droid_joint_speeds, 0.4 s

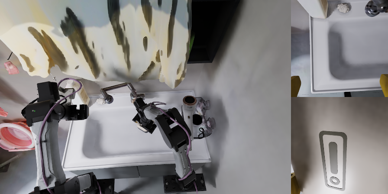R joints 28 118 71 -36 -4 65, 335 -39 -12, 8 11 -99, -60 -79 -14, 88. L joints 12 77 97 -84 6 11, 274 268 317, 46 -2 -89, -1 -100 1, 94. Camera -92 -38 985, 54 -2 -84, -5 -100 -1

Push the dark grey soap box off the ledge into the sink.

[0.37, 0.25, -0.07, 0.27, -0.08, -0.38, 0.23, 0.00, 0.00, 0.00, 0.00, 0.00, 0.00, 0.00]
